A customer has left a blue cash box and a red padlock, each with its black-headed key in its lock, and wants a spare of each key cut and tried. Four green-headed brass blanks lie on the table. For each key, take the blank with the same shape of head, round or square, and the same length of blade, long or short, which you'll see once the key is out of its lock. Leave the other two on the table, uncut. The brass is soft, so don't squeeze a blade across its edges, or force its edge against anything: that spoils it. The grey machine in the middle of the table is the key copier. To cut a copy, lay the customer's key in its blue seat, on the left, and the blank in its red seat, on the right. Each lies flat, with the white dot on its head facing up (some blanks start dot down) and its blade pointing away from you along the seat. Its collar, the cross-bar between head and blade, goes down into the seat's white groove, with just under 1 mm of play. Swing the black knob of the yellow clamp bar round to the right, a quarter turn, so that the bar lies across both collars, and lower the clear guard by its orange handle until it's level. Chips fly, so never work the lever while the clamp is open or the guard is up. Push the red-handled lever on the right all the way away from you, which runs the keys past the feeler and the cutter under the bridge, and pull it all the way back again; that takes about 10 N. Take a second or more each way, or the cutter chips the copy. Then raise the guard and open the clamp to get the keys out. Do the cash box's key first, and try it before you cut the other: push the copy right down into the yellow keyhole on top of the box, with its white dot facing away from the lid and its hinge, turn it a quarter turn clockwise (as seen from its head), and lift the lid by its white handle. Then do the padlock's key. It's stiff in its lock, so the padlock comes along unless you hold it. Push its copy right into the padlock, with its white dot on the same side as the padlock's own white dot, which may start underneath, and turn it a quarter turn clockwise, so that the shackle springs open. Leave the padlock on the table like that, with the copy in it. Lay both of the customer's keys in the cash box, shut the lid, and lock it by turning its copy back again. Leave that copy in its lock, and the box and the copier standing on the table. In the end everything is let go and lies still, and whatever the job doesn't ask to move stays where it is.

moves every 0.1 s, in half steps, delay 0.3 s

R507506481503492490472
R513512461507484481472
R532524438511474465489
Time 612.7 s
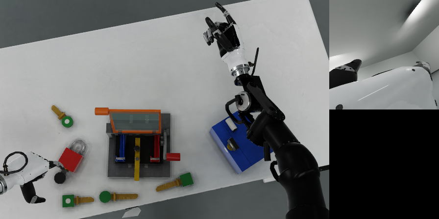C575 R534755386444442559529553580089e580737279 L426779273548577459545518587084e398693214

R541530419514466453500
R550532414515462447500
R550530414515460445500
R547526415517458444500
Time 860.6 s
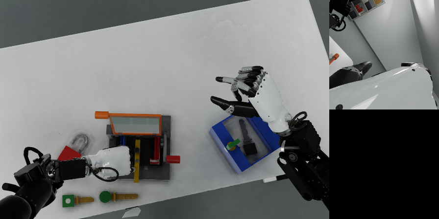C575 R530708317401497513508410542051e614748243 L468809287502599486599500512033e424710249

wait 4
R497520490502494488500 L501480494
R493540477503488476500 L500458488
R489572460503480458500 L498428466492496501490
R485596446505474444500 L496408451486488500490e441422456
R485608442506472436500 L498406455468474500490e451432457
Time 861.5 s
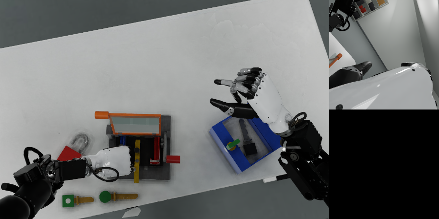C575 R529710315400502510503409542051e616746243 L468806286502599486599499513033e422707248

R484610439507470432500e541422527 L492426451450462500490
R477596445507474444500e526436534 L510436467446460497490
R474584454506478454500 L521442479446460495490
R467556472503488478500 L530450490447462491490
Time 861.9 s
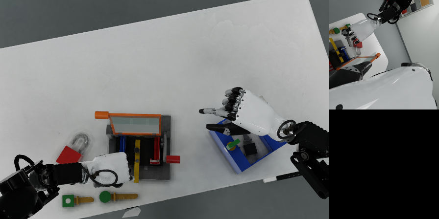C575 R525730304409540492460415535051e623737244 L469791275505594467597504526033e415695243

R465530487503496494500 L535456496445460487490
R479514493e494500513 L544464504445460485490
R492502497e503486510 L548472504446462483490
L550474506446464479490
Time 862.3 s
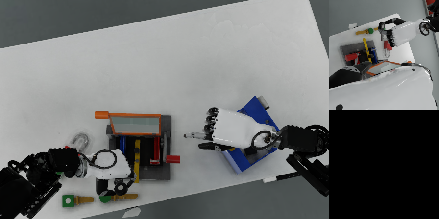C575 R520745296424562483435428526051e625730249 L473779271526573436585514551033e415691243

L549476510444464479490e503552504
L549478514445464477490e502560500
L543486512443464476490
L544482516443466474490
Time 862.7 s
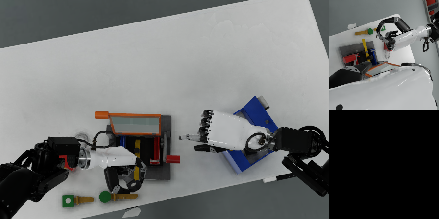C575 R518747295424562483435428525051e624730251 L483772273554538425571527565033e417696245

Re505482509 L546478520443468472490
Re505480509 L542478522441470474490e512548498
L539476523441470472490e510542497
L535478523441470472490
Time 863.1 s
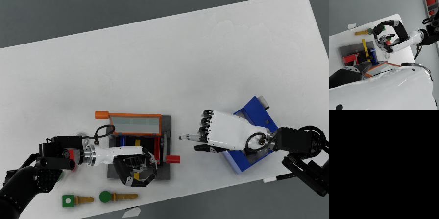C575 R518746295424562483436428526051e625730251 L493767277576496436560543568033e419706246

L537474527441472474490
L538470533441476474490
L538468535443478472490
Re503484508 L534468533451480475490
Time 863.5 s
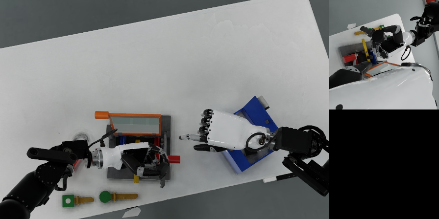C575 R518746296424562483435428525051e625728252 L500761283584457466555560559033e422713246

Re503482508 L531472528454484480490
L523480521466488485490
L519484512477492489490e493514489
L509490505489496494490e491516489
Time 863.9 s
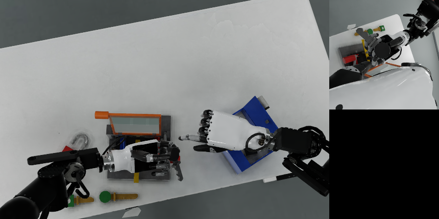C575 R518747295424562483436428526051e625727252 L507755291576435503558570542033e425715248

L498504500
hold
hold
hold
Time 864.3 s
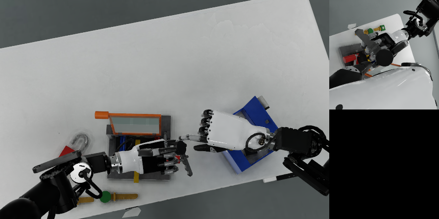C575 R518747295424562483435428525051e626726253 L510752294571432516561571535033e425716248

hold
R493508495498498500500
R485516490
R479520489498498500500
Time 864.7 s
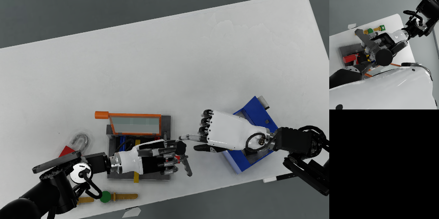C575 R518747295424562483435428525051e625726253 L510752294571432517561572535033e425716248

R477520489
R481516493
R484512496
R492506499e497496510
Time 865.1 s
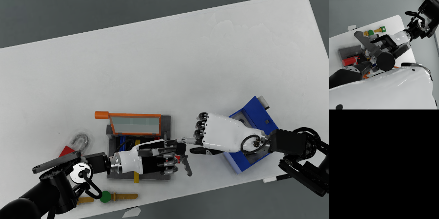C575 R515750294424562482435428526051e624728254 L510752294571432517561572535033e425716248

R496502498e501492508
hold
hold
hold
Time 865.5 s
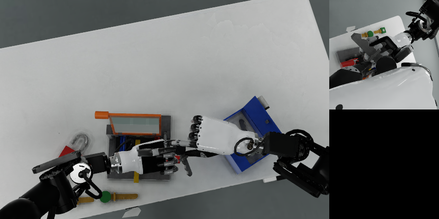C575 R512752293424562481435428526051e623729255 L510752294571432517561572535033e425716247

R500500500500500500460
R500500500500500500460
R500500500500500500468
R500502500498500500470
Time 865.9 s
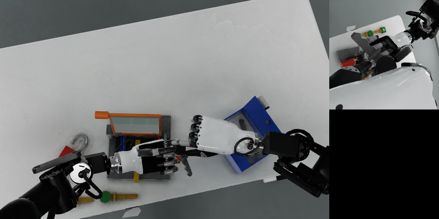C575 R512751293424562481435428526044e623729255 L510752294571432517561572535033e425716247

R500502500498500500470
R500502500500500500470
hold
hold
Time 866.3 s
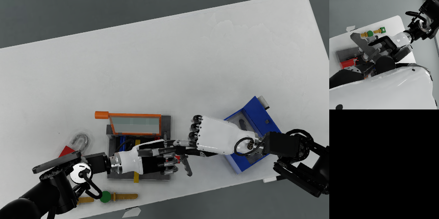C575 R512751293424562481435428526035e623729255 L510752294571432517560572535033e425716247

hold
hold
L500500500502500500528
L500500500502500500528
L500500500500500500519
L500502500500500502505
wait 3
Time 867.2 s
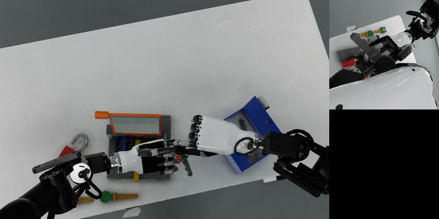C575 R512752293424562481435428526035e623729255 L510752294571432517561571535049e425716247

L487514494
L473528490
L445524471
L428512450498496502500
R517510508499504490490 L424494450496492501500e428490436
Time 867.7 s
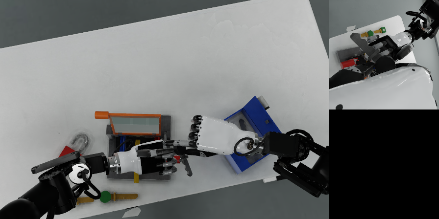C575 R512752293424562481435428526035e623729255 L508753293571432516561571535050e423716246

R534522517501508478490 L430484453496494499500e432486431
R565542531501514460490 L441492460496494501500
R584556539503516448490 L457494470
R597562547504520438490 L477494487
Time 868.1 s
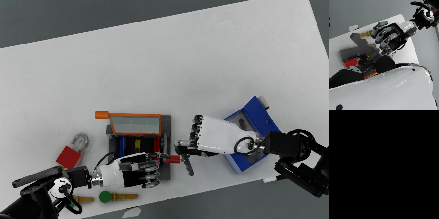C575 R514753294427566482432432527035e624727255 L497753284571432517560572536050e415715239

R598562549504522436490e511440506 L492498497
R599562547504520436490e502456514
R598560549505520434490 Le496514485
R595560549504520436490 Le494516483
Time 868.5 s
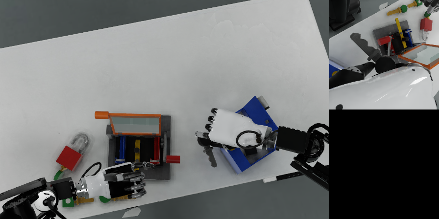C575 R531766302456589490415462537035e628716254 L490752279571433520558573536050e408713232

R587562548504520440490 L497510494
R564568537502516456490
R541572526502510470490 L500496502
R519564511500504486490
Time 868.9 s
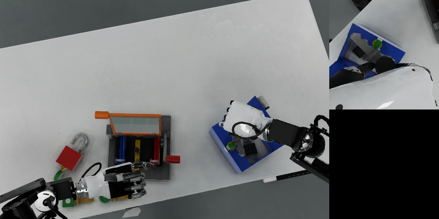C575 R553780311502600495414504550035e626713258 L490752279571433520558573536050e408714230

R502550500e488502515
R498528498e494492511
R501504504 Le497510490
R499498506 Le497510490
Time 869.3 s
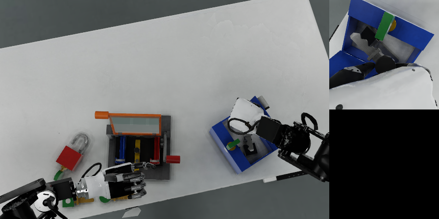C575 R561794316520598495419519556035e622717263 L490752279571433520559573536050e408715230

L498506498
hold
L500496502
L500496502
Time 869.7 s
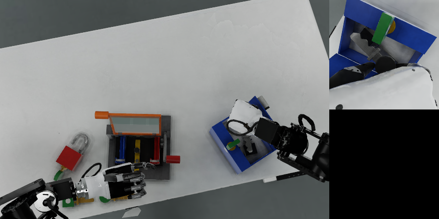C575 R561796316520598495419519556035e621716264 L489752279571433520559573536050e407716229

hold
hold
hold
R502514500500494498490
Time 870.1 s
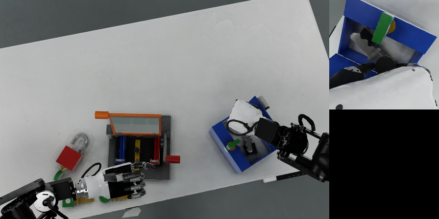C575 R561796316520598495419519556035e621716264 L489752279571433520559573536050e407716229

R506528501502488498490
R504538499500490498490
R504540497e490500513
R499534496e490494515
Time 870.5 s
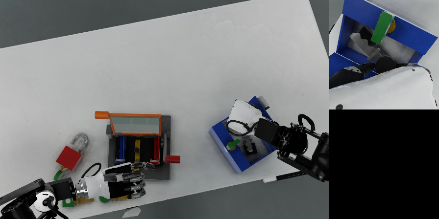C575 R561797316520598497418519553035e621717265 L489752279571433520558573536050e407716228

R499520504
R498508504
hold
hold
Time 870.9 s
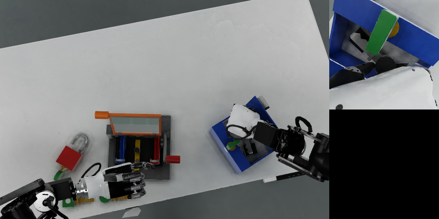C575 R561805316521598497416520551035e620717266 L489752279571433520558573536050e407716228

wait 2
R502502500500500500517
R502502500500500500517
R500500498500500500512
R500500498500500500505
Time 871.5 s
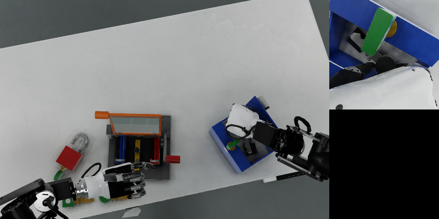C575 R561805316521598497416520551035e619717267 L489752279571433520559573536050e407716228

hold
hold
hold
hold
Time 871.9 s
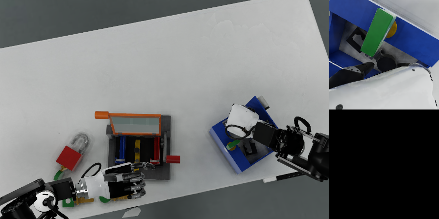C575 R561805316521598497416520551040e619717266 L489752279571433520559573536050e407716228

hold
R500478500
R498456500
R504422499499502504500
R513400494499504506500
R546402474496518514500e548418444
R571414451491528523500e556408410
R591414451485538522500
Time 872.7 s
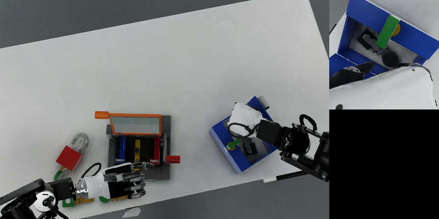C575 R562795314520598495416519551041e623711263 L489752279571433520559573536050e407716228

R592410458481544524500
R582400476479548519500
R576390492476550515500
R562432518474550515500
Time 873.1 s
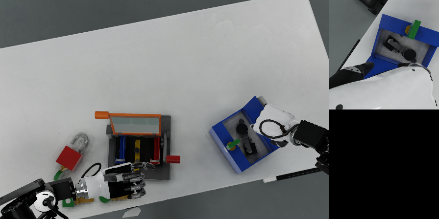C575 R573777305500599483426512566041e631695248 L489752279571433520559573536050e407716228

R554480535470552516500
R529552538474536513500
R509600541483520510500
R494612528485512508500
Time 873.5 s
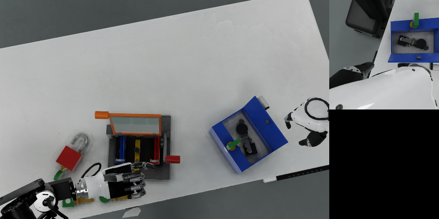C575 R588761304479592467453520586041e633687238 L489752279571433520559573536050e407716228

R491598523489508507500
R492572513493504505500
R493554505
R496526501
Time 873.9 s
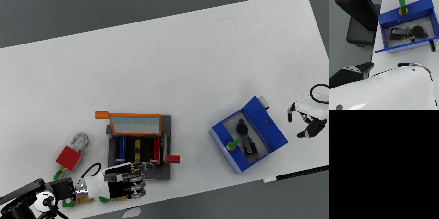C575 R591778311468586461465528590041e632695248 L489752279571433520559573536050e407716228

R496508499
hold
hold
R487500494500500502471
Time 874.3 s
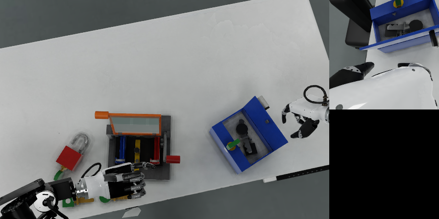C575 R590787312466585459466530589041e630701253 L489752279571433520559573536050e407716228

R476500487500500502471
R463496477500500500486
R455490472
R452490469
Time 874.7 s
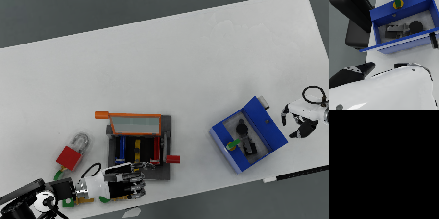C575 R589787312466584459466530589024e630700253 L489752279571433520559573536050e407716228

R450494469
R448504469500498502500
R448512469
R451526471500496502500
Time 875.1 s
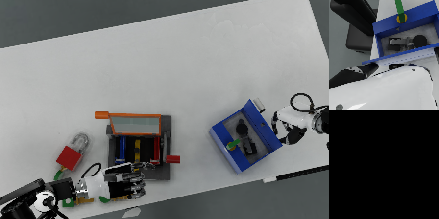C575 R580786306466585459467530589016e631699251 L489752279571433520559573536050e407716228

R455534472
R465542475
R471544478498496502500
R480538485
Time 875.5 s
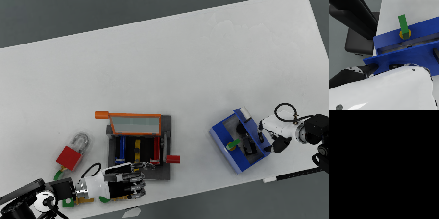C575 R571789301466585459465529589016e630701253 L489752279571433520559573536050e407716228

R487530492
R494516497
R498506498
hold
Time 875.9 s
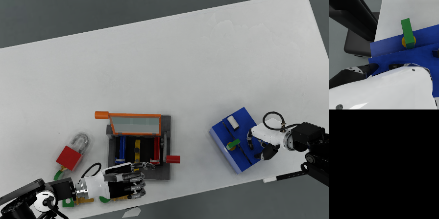C575 R566797298466584458464529588016e629706255 L489752279571433520559573536050e407716228

hold
R500504500
R498510500
R498512500
R498512498
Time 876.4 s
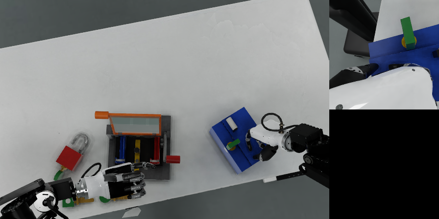C575 R565799297466584458464530588016e629707256 L489752279571433520559573536050e407716228

R500500500
R500500500
hold
hold
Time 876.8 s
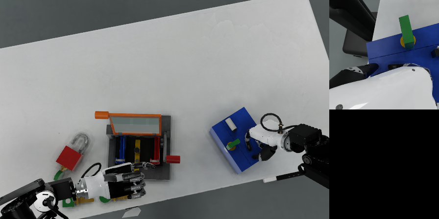C575 R565800298466584458463529588014e628708256 L489752279571433520559573536050e407716228

R500480500500500500521
R500460502502500500521
R491430521511490489511
R485412534519482480500
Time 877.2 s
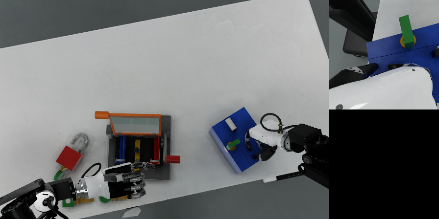C575 R565799297466584458463530588018e628708256 L489752279571433520559573536050e407716228

R458402547527472475500
R441410549532468472500
R432466527522476483500
R439522506513486492500
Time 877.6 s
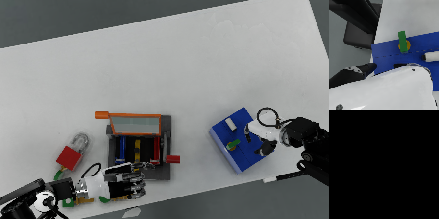C575 R564786301479590463459527587029e628704257 L489752279571433520559573536050e407716228

R465546487502492496500
R482542482
R497524490
R499508496
